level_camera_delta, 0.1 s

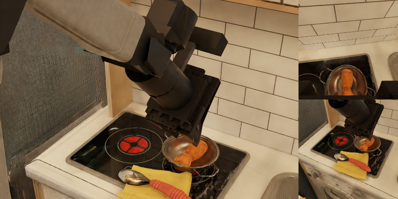R 59 432 583, 45 74 50, 77 -4 -64, 38. Camera 499, 0 52 85, 100 0 0

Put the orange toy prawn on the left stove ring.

R505490509506503499501
